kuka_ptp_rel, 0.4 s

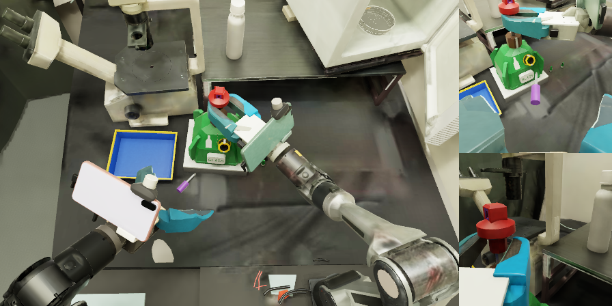R joints 16 85 -35 -29 -52 157, 435 -52 240, 82 57 2, 57 -82 2, 33. L joints -47 46 -48 10 38 126, 235 53 237, 63 -61 -48, -68 -73 2, 10. Camera -2 10 846, 45 -10 -89, -12 -99 5

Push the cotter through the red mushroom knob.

R: PTP_REL {A1 -0.03, A2 0.03, A3 -0.05, A4 -0.09, A5 0.12, A6 0.14}
R: GRIP(32.9)
L: PTP_REL {A1 -7.19, A2 7.14, A3 -13.13, A4 14.22, A5 12.59, A6 -15.53}
L: GRIP(3.0)
